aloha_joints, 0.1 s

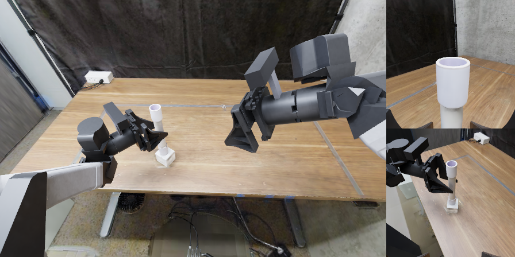R joints 18 84 95 -54 -35 -29, 319 -64 291, 40 73 -56, 88 -47 1, 74. L joints 5 97 45 52 53 -1, 433 149 169, 66 -75 0, -75 -66 1, 53. Camera 28 26 604, 69 2 -72, 3 -100 -1
[0.085, 1.687, 0.779, 0.909, 0.932, -0.018, 0.72, 0.312, 1.467, 1.652, -0.938, -0.609, -0.500, 1.00]

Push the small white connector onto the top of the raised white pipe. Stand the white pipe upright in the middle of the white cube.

[0.147, 1.619, 0.726, 0.891, 0.995, -0.004, 1.00, 0.312, 1.467, 1.652, -0.938, -0.609, -0.500, 1.00]
